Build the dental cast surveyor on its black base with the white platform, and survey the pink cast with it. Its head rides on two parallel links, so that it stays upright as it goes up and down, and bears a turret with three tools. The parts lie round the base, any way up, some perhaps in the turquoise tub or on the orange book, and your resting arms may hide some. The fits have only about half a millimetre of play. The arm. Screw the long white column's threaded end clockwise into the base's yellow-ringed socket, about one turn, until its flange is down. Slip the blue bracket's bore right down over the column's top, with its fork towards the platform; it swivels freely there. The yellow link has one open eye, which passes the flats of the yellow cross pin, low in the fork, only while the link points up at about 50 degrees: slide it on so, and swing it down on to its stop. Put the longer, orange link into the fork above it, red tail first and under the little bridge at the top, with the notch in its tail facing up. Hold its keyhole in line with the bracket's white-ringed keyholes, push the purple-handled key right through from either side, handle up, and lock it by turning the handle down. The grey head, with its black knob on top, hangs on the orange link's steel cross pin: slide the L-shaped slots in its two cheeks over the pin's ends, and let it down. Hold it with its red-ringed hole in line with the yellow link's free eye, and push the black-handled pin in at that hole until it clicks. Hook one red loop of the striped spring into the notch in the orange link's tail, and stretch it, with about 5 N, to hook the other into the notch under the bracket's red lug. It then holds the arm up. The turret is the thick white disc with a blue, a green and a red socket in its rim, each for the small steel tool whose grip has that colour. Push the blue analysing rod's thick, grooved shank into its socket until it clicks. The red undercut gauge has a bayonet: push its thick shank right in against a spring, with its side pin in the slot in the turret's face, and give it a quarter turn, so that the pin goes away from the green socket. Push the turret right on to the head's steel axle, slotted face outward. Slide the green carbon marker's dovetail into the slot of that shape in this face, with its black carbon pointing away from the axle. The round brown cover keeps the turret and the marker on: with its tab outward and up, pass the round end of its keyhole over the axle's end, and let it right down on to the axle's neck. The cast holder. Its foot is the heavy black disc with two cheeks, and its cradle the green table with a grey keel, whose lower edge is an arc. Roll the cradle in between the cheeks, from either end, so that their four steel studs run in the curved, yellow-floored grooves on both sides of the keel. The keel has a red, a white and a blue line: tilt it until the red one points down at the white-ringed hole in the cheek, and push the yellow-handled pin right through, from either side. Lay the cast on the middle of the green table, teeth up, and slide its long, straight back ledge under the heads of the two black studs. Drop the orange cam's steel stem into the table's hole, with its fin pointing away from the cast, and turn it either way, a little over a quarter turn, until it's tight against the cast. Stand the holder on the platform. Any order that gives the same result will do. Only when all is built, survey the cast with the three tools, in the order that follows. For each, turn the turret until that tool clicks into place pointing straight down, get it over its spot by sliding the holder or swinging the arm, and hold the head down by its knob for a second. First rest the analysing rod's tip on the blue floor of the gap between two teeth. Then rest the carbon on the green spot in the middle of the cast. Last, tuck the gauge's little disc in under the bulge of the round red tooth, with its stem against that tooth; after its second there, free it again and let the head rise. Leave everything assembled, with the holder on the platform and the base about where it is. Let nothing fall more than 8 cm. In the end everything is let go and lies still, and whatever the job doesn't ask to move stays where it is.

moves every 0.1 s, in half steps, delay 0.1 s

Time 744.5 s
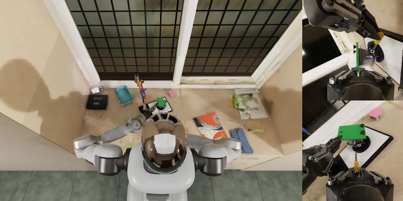C559 R513811399472557577581557487011e620754313 L513798420557527577452587505006e397749316

L491504506497498483495
L491504506497498483495
L493504507497498483495
L493504507497498483495
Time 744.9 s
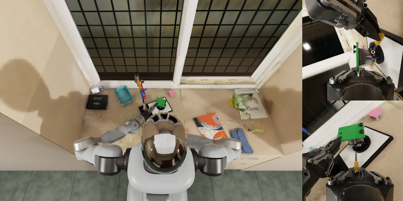C559 R513811399472557577581557487011e620754313 L512799420560522577461592504006e397750313

L493506507497500483495
L491506506497500483495
L493504507500498490495
L494502505e506508492
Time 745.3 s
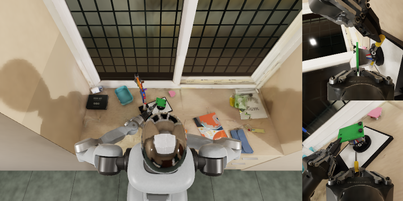C559 R513811399472557577581557487011e620754313 L511800421563516576474597501006e398753311

L495500507
L495500507
L495500507
L495500507
